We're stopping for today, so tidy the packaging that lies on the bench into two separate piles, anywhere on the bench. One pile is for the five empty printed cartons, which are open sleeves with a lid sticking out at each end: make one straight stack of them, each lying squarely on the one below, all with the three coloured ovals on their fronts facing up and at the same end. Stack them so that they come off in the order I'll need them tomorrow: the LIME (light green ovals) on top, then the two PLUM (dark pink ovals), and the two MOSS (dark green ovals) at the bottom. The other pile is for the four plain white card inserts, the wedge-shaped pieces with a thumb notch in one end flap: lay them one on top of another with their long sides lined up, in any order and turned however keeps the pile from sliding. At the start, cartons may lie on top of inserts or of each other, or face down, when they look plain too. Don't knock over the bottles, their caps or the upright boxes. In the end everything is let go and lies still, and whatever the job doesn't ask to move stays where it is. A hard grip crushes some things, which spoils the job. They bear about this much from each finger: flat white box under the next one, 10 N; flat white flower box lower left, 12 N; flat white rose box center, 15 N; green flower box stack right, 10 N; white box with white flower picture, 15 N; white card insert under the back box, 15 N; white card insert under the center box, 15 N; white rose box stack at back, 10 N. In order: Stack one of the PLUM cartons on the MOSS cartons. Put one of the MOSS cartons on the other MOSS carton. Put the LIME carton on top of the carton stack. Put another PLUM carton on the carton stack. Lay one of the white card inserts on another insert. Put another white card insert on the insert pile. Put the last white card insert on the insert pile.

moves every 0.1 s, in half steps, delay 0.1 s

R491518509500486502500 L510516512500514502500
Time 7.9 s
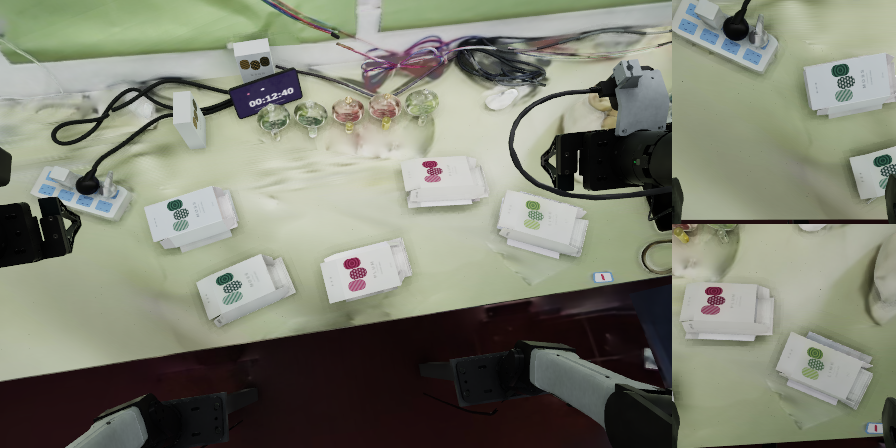C572 R583627316494588548599500512098 L406630292491589544599502516098

R479536517497472506500 L523534523499528504500
R468552524497458510500 L533546535501542506500
R462558527496450512500 L545548539503552506500
R458560528496444512500 L547548539503556506500
R456560528496442514500 L549548539503558505500
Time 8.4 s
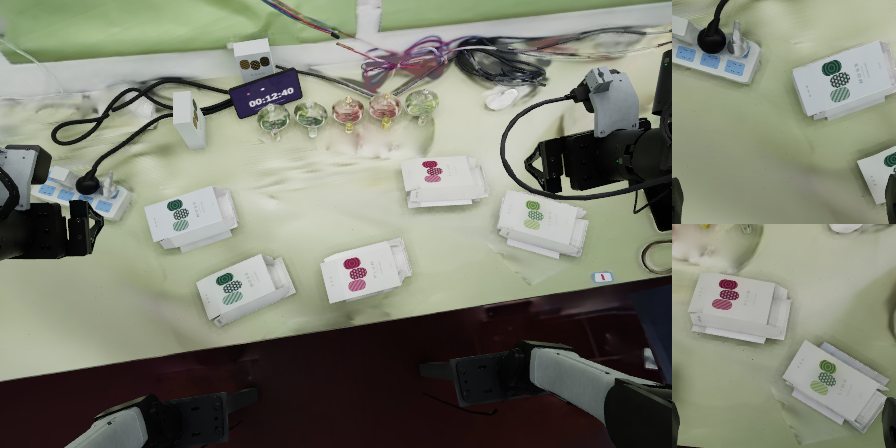C572 R579635320484589544596503529098 L410639297497589545600505497098

R456558528498442514500 L551550539501558504500
R456556528498442514500 L551554541501558504500
R454556528500440516500 L551554541501558504500
R456556528500440516500 L551554539501560504500
R454556526500440516500 L553552540503560505500
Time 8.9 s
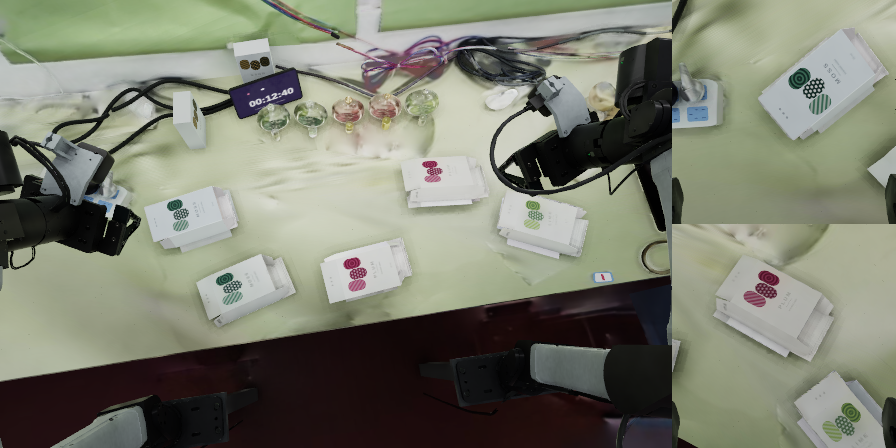C572 R573648326466589530581511558098 L417650305508590544593509464098

R454556526502440516500 L553552540503560505500
R454552528504442517500 L553552540503560505500
R453550530506442517500 L551552539503560505500
R451544534505440519500 L551554537503558505500
R448538537507440519500 L551552537503558505500
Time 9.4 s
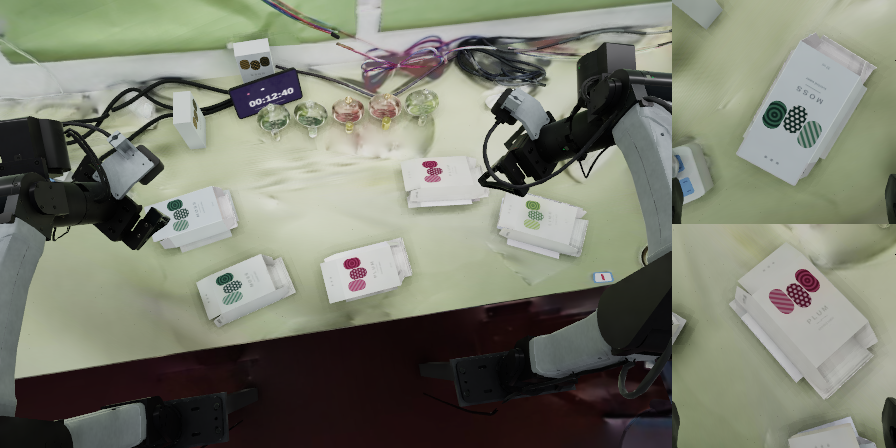C572 R568662330452587511557521580098 L425662313519590539574513434098

R449538535507440519500 L548552533502556502500
R449540533507440519500 L542550530504554503500
R460522525510456516500 L531526525506540501500
R462520523510460516500 L526518518508534499500
R465514521508464515500 L522516515508530499500
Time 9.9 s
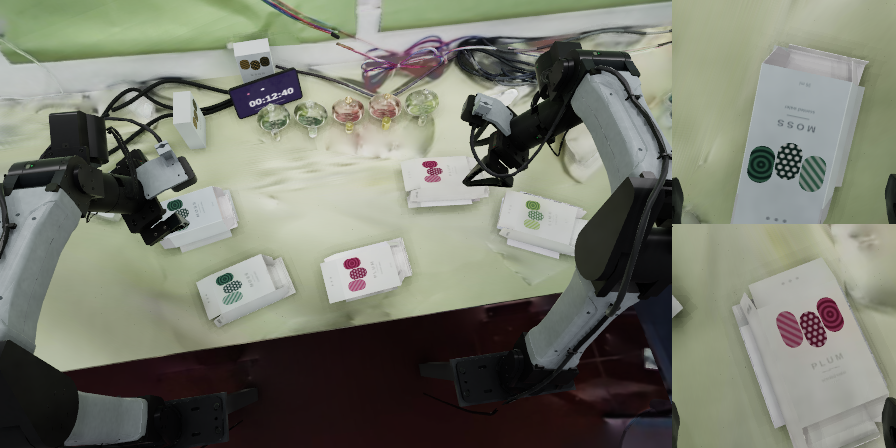C572 R562673336445583493527526593098 L430674318526592530551513415098

R462520523506464515500 L520520515506530499500
R469518516504472513500 L519518509502524498500
R472512514506476513500 L519514509503518496500
R474506515506478513500 L517506508505516497500
R472506514504480513500 L517506508505514497500
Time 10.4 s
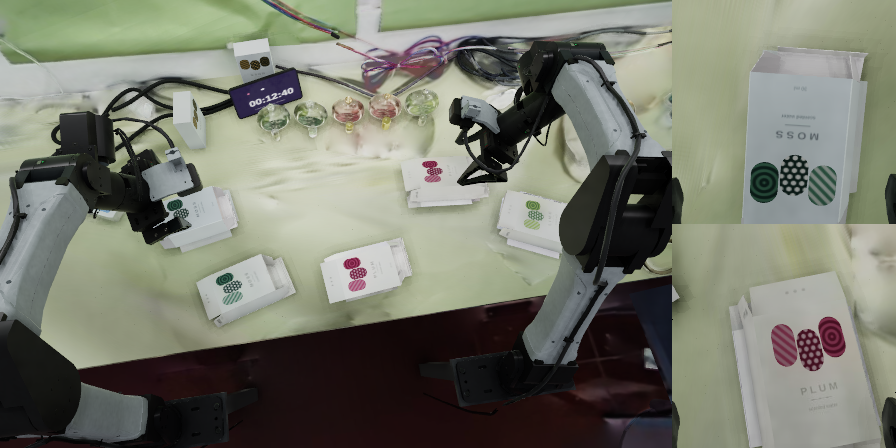C572 R559677339444581484510526596098 L431678319528592527539515409098

R472510510503482510500 L515506506505512497500
R474510511503482510500 L517508506503512494500
R474508511503484510500 L518510504501512494500
R476510511503484510500 L516512504501510496500
R477506507501486510500 L516508504501508496500
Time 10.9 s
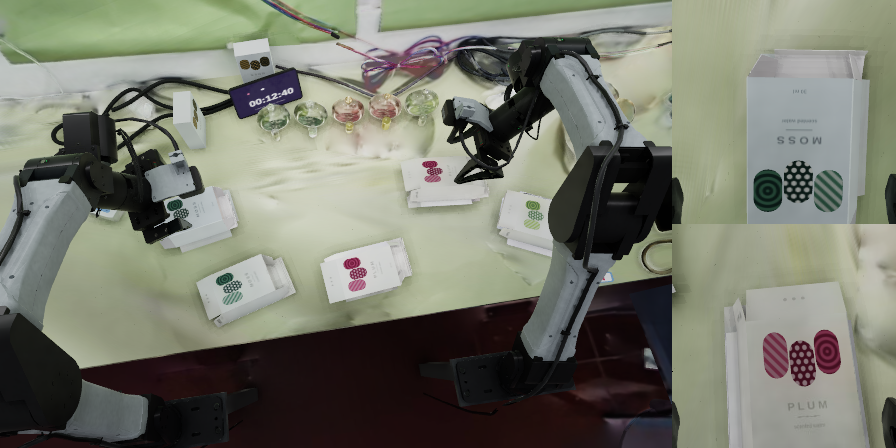C572 R557680341444580478500526596098 L431679319529592527534516407098

R479502505501490508500 L514504504503506494500
R481498505503494508500 L514502504503506494500
R483496504503496508500 L514502502501506494500
R483496504501496508500 L514502502501504494500
R483496504501496508500 L514500504501504494500
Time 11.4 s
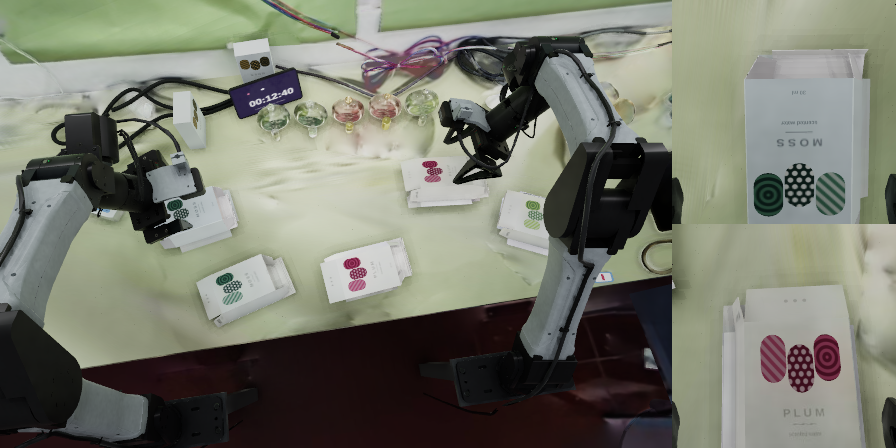C572 R556681341444579476496526596098 L431680319530592527532517407098

R485496504501498506500 L512500502
R490498501 L510500501
R494498501 L506500503
hold
hold
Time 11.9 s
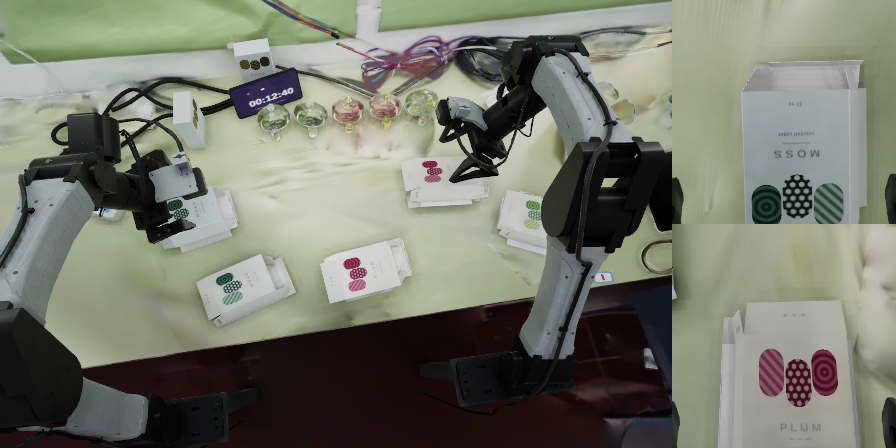C572 R554681341442578476494526597098 L433680320533591526531516406098

hold
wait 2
R502520498 L500518500500500498500
R502536498 L500532498499500496500
R501540492 L501536492495500495500
R502542484492500499500 L499536490495500493500
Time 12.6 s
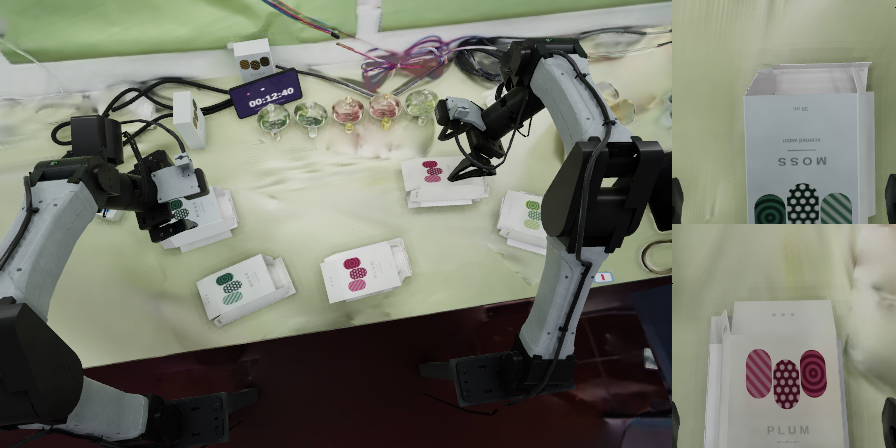C572 R554683343442578478494523597098 L434683320534590526531516406098

R502540486492500497500 L497528494499500494500
R502538486492500497500 L497526494499500494500
R502532486494500497500 L497520494497498495500
R504530484494500497500 L493518495
R504530486494500497500 L493518495
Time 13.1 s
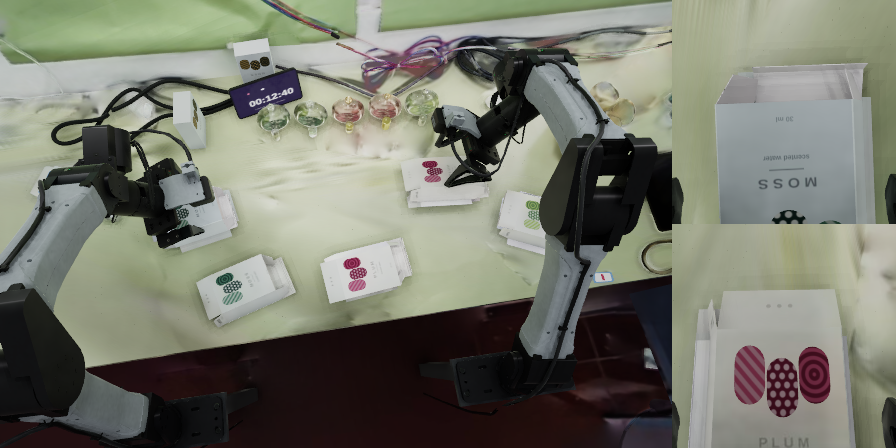C572 R554688342442578477494524597098 L435688320537589526530515406098

R504530486494500497500 L491520495
R504530486494500497500 L491522493
R504528484492500497500 L491518495
R504522484492500497500 L491512495
R504516486494500497500 L490506497
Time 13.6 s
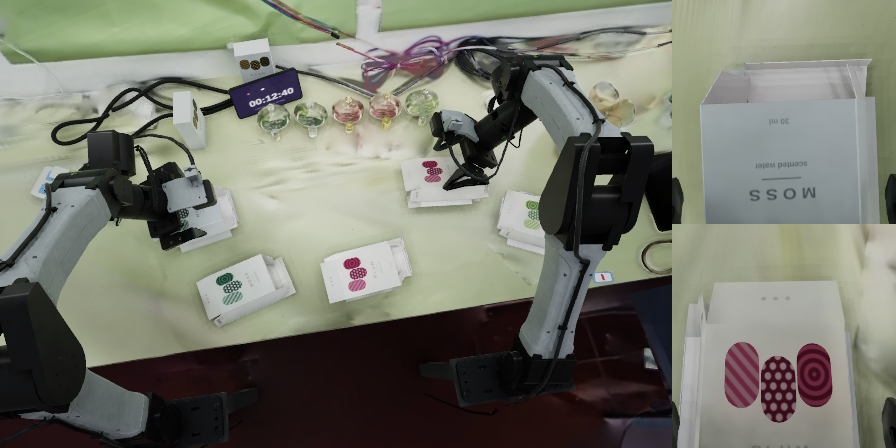C572 R554691342442578477494524597098 L435691319537589526530515406098

R504514486 L490504497
R504514488 L490502497
R505510491 L490502497
R505506495 L492502497
R502504498 L494502497
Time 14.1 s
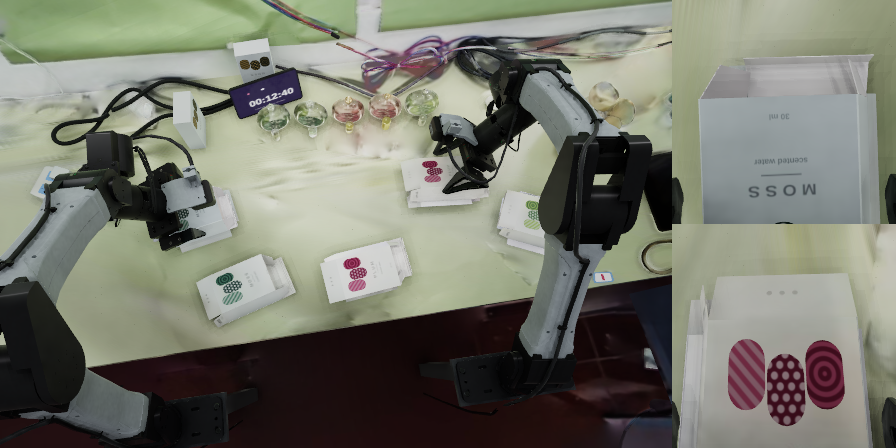C572 R554693340442578475494526596098 L434691319537589526531514406098

R502500500
hold
hold
hold
R500500500500500500477 L500500500500500498473
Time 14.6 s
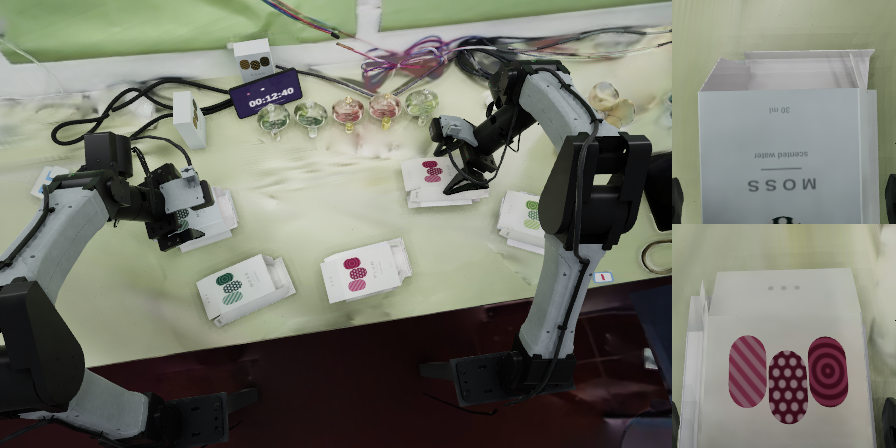C572 R554693340443578475494526596098 L434691319537589526531514406098

R500498500500500500477 L500500500500500498473
R500498500500500500489 L500500500500500500488
hold
hold
hold
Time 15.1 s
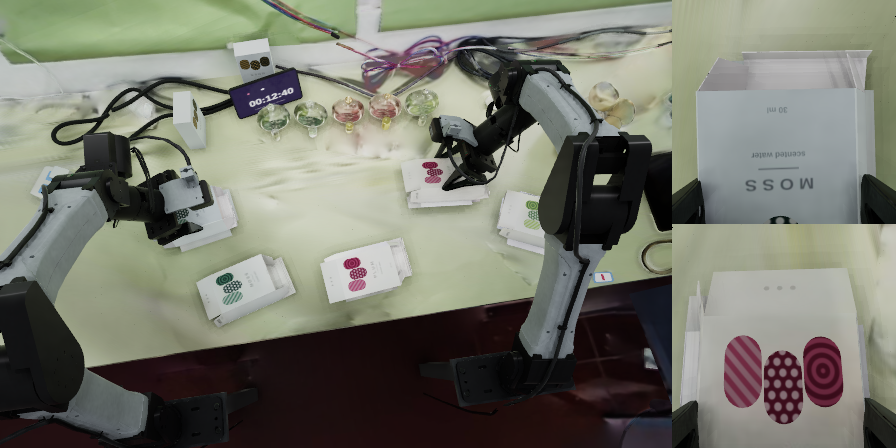C572 R554693340443578475494526596077 L434691319538589526532514406074

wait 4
L499482510506500501500
L499462520510500501500
L499450520510500501500
L499436518510500501500
L509428509508498501500
L520426499504496499500
L538432485498494498500
L551442481496492497500
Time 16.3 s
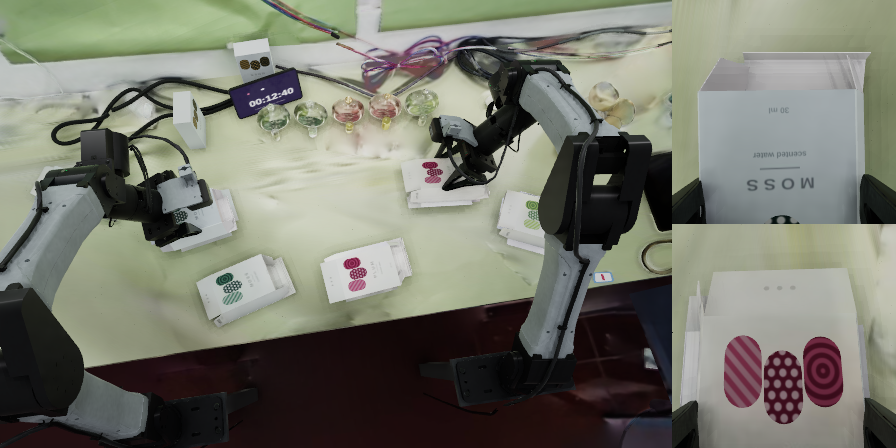C572 R554693340443578475494526596077 L435688316538590520532508406073

L551452481496492497500
L534460487500490498500
L528464488500490498500
L525470483498492500500
L527472480498492500500
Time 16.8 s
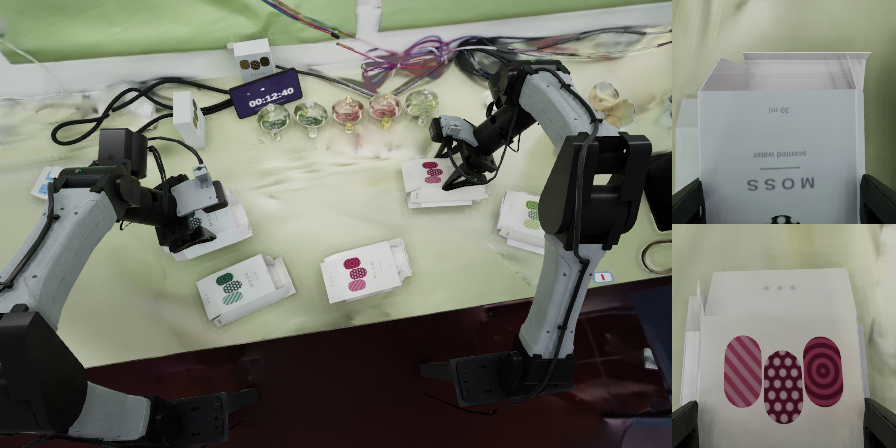C572 R554693340443578475494526596077 L443684312540590516535501406073

L525474481500494500500
L520474485500494500500
L518474486
L516476486500494500500
L516476486
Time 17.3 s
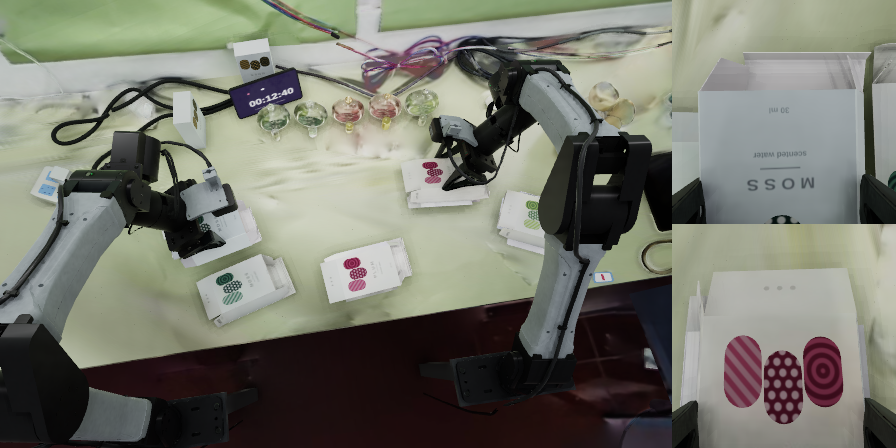C572 R554693340443578475494527596077 L448683309540591514537497407073

L516476488
L511476491
L507476495
L503478496
L503478496
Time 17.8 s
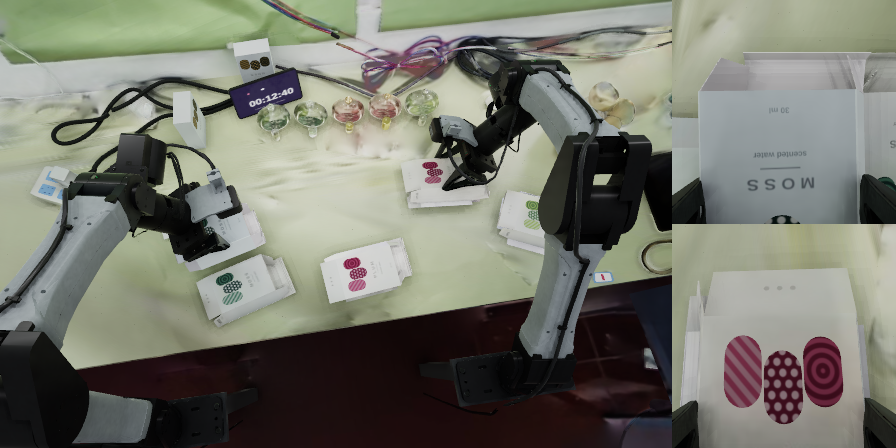C572 R554693340443578475494527596077 L450682307540591513539496408073

L503478496
L502480498
L502490498
hold
hold
